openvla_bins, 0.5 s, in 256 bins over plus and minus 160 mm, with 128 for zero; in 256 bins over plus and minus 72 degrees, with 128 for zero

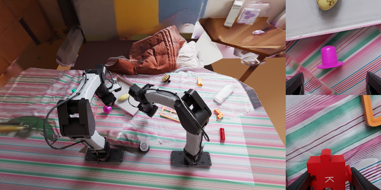R 37 105 875, 13 44 89, 80 48 -36, 42. L -205 34 856, 6 50 87, 70 60 -39, 73. Camera 842, -2 -56 -83

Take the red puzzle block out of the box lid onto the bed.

128 139 146 128 128 128 72 167 95 170 132 140 137 178
